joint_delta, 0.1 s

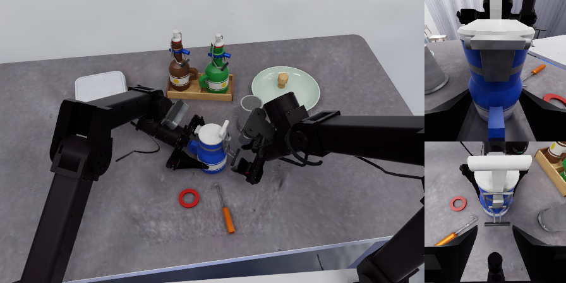R joints 25 91 49 -13 -21 -30, 315 -95 71, 31 55 -78, 87 -49 0, 68. L joints -23 150 116 -68 71 104, 357 -25 36, -45 -85 -29, -88 47 0, 74. Camera -117 14 717, 60 -6 -80, -10 -100 0

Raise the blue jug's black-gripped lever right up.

R507523502530504508501 L500500500500500500459
